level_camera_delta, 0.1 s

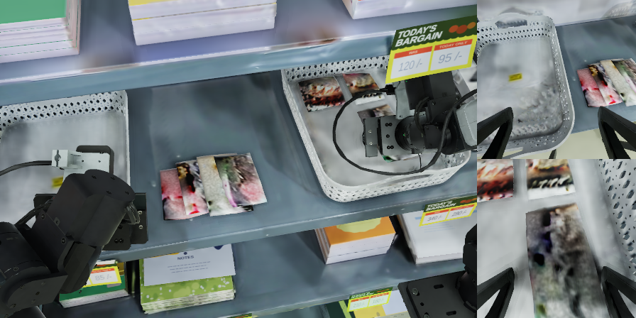R 282 675 583, -8 77 63, 99 1 11, 93. L -191 570 370, -5 58 81, 100 3 3, 92. Camera 695, 0 79 62, 100 0 0

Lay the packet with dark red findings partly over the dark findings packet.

R502510497496499498501 L497501493498505497501
